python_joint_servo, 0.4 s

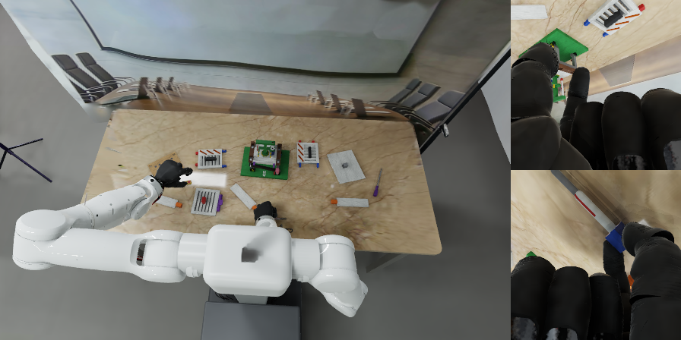R joints -100 -67 36 -113 -117 22 50, 284 -49 13, 0 6 -100, -100 -1 -1, 11, tips 14 -135 183, 14 -155 183, -3 -130 114, 11 -124 105, 25 -126 96. L joints 86 24 -43 -129 15 3 35, 350 268 239, 7 -44 -89, 97 -18 17, 24, tips -15 140 200, -13 162 187, -25 138 99, -4 131 97, 12 130 94. Camera -166 -34 1308, 47 3 -88, 5 -100 -1
right.servo_j([-1.752, -1.172, 0.631, -1.964, -2.043, 0.376, 0.874])
right.gripper.move(0.011)
right.move_thumb(0.014, -0.135, 0.183)
right.move_index(0.014, -0.155, 0.183)
right.move_middle(-0.003, -0.130, 0.114)
right.move_ring(0.011, -0.124, 0.105)
right.move_little(0.025, -0.126, 0.096)
left.servo_j([1.497, 0.427, -0.752, -2.249, 0.266, 0.044, 0.603])
left.gripper.move(0.024)
left.move_thumb(-0.015, 0.140, 0.200)
left.move_index(-0.013, 0.162, 0.187)
left.move_middle(-0.025, 0.138, 0.099)
left.move_ring(-0.004, 0.131, 0.097)
left.move_little(0.012, 0.130, 0.094)

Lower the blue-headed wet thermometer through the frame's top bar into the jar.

right.servo_j([-1.748, -1.162, 0.635, -2.067, -2.066, 0.332, 0.962])
right.gripper.move(0.000)
right.move_little(0.025, -0.127, 0.096)
left.gripper.move(0.026)
left.move_thumb(-0.014, 0.140, 0.200)
